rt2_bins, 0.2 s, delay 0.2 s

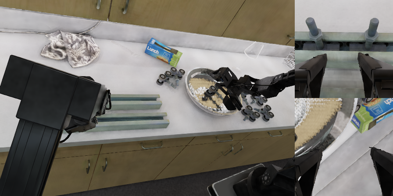R 460 -508 161, 77 3 -64, 45 69 57, 64. L 492 65 78, 81 -11 -58, -14 -99 -1, 40. Camera 29 193 710, 51 -46 -73, -37 -88 30

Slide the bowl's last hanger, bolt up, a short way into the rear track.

0 113 99 112 80 152 174 0 128 128 128 128 128 128 99
